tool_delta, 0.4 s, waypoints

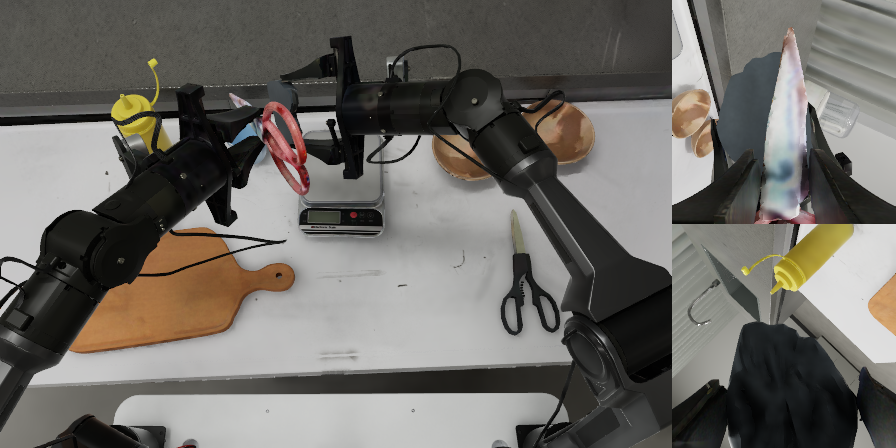R -57 555 386, -88 39 26, 10 70 -71, 74. L -100 513 335, 50 36 78, -8 -89 46, 27. Camera 863, -1 92 39, 100 1 0

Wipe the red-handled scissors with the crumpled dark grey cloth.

R436557414490505502459 L500500500500500500473
